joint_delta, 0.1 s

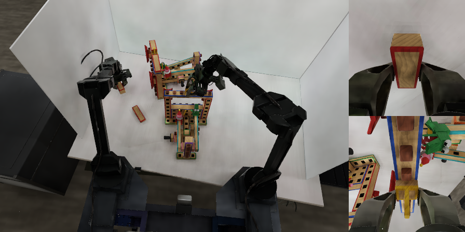R joints 26 14 1 29 65 103, 372 4 239, -3 47 -88, -100 -4 1, 30. L joints 8 39 -6 4 48 -26, 514 383 57, 15 10 -98, -52 85 0, 31. Camera -197 31 996, 50 3 -87, 7 -100 1

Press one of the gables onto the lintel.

R500509502501500503470 L480458457476638424469
